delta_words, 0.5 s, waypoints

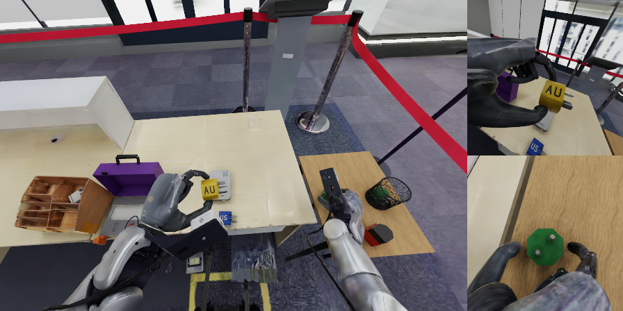R 337 617 249, -15 86 48, 96 1 29, 63, tips 72 72 134, 63 153 132, 38 110 68, 21 117 74, -1 120 70. L -73 361 162, 63 62 47, 15 49 -86, 44, tips 54 -93 137, 44 -153 138, 17 -116 74, -1 -125 83, -22 -128 77. Camera 638, -3 82 58, 100 3 0

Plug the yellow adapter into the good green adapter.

R right 1 down 1 tipaway 0 close 39t500520496i499492499 L tipaway 0 close 14t500501500i500500500m500500500
